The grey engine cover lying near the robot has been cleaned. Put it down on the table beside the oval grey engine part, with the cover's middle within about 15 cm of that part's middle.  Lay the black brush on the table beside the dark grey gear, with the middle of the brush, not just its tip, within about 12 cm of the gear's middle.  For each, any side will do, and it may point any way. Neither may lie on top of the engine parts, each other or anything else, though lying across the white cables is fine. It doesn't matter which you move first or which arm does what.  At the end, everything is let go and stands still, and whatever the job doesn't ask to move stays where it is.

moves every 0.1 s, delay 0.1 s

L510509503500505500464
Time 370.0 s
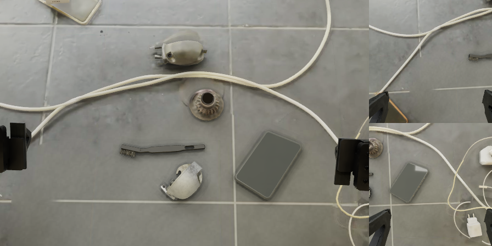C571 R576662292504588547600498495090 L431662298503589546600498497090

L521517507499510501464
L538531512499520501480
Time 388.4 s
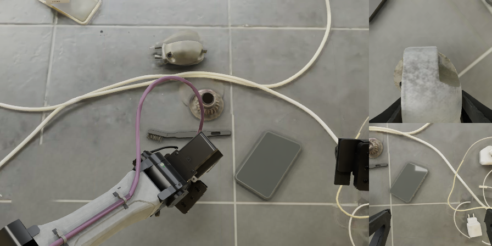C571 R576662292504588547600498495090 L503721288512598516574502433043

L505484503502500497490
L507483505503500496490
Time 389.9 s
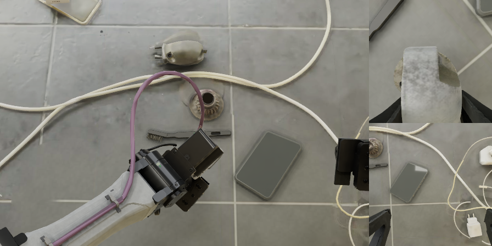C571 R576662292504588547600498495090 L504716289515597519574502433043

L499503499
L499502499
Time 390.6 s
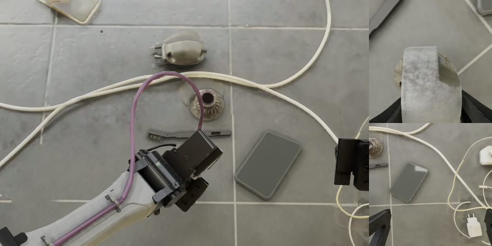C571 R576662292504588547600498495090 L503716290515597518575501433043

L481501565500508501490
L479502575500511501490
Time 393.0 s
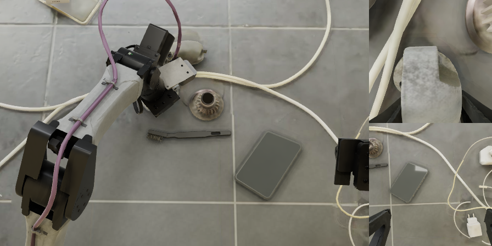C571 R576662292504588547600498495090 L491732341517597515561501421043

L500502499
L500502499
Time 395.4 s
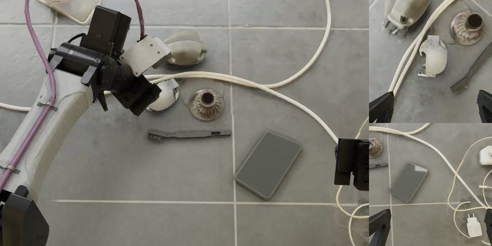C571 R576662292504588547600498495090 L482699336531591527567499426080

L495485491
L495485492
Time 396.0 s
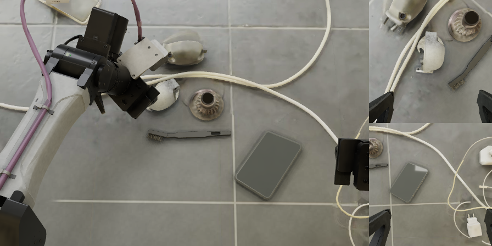C571 R576662292504588547600498495090 L481697334531591527567499426080

L497498499
L497505500
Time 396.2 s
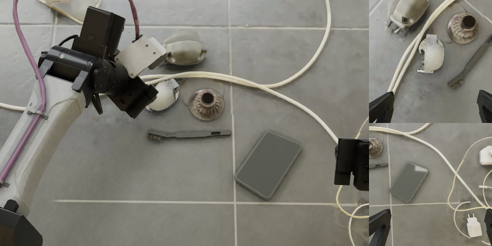C571 R576662292504588547600498495090 L481694334532590529568500427080

L498506500
L499504501
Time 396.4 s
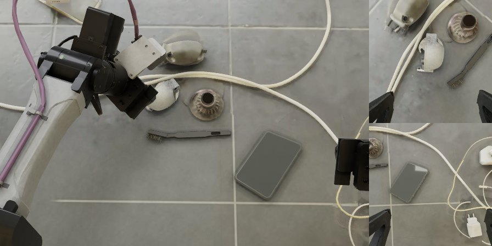C571 R576662292504588547600498495090 L481695333531590529568500427080

L500503501
L500503501
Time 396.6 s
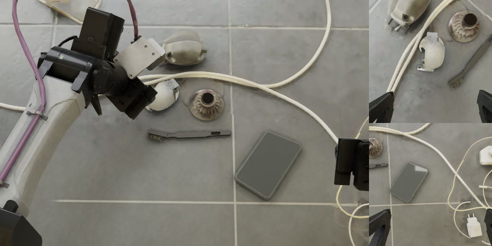C571 R576662292504588547600498495090 L481695333531591529569500427080

L500502501
L501502501
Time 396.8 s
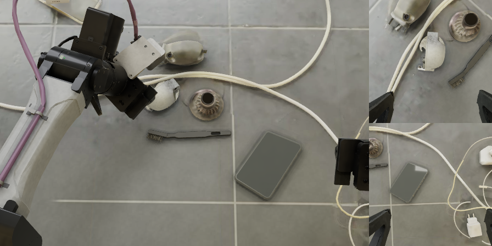C571 R576662292504588547600498495090 L481695333530591529569500427080

L501502501
L501502501
L501502501
L501502501
L501502501
L501502501
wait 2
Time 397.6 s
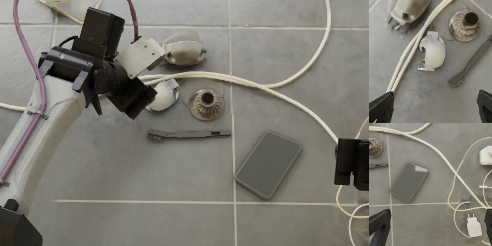C571 R576662292504588547600498495090 L481695333530591529569500427080

hold
hold
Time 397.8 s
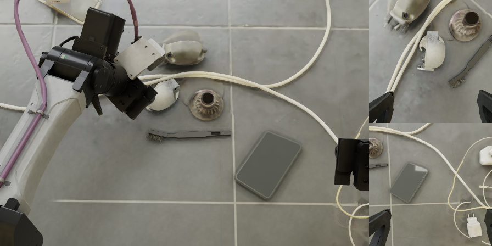C571 R576662292504588547600498495090 L481696333530591528569500427080

hold
hold
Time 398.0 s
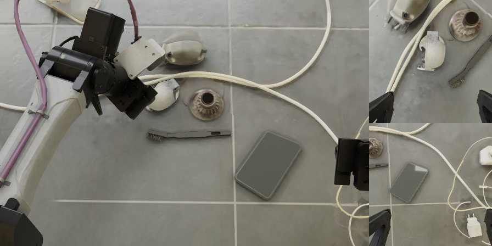C571 R576662292504588547600498495090 L481696333530591528569500427080

hold
hold
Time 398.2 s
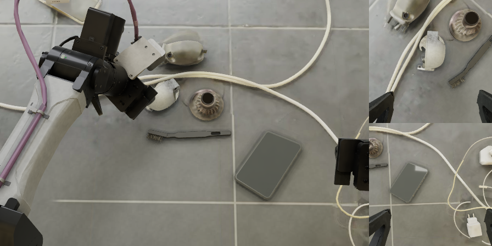C571 R576662292504588547600498495090 L481696333530591528569500427080

hold
hold
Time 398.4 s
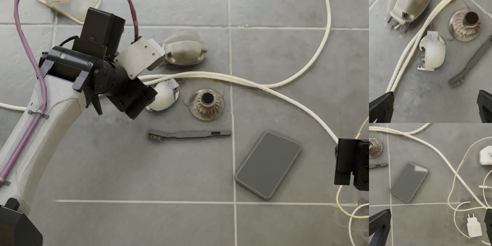C571 R576662292504588547600498495090 L481696333530591528569500427080

hold
hold
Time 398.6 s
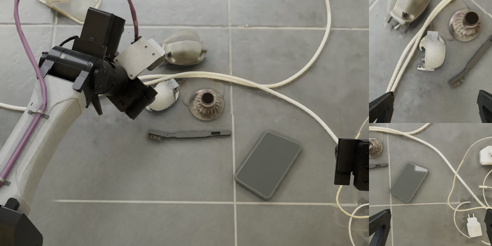C571 R576662292504588547600498495090 L481696333530591528569500427080

hold
hold
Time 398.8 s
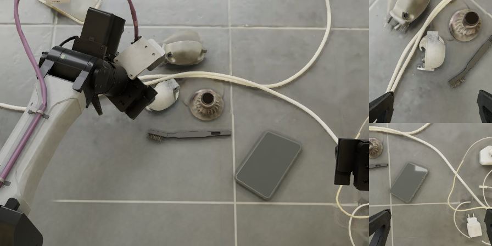C571 R576662292504588547600498495090 L481696333530591528569500427080

done
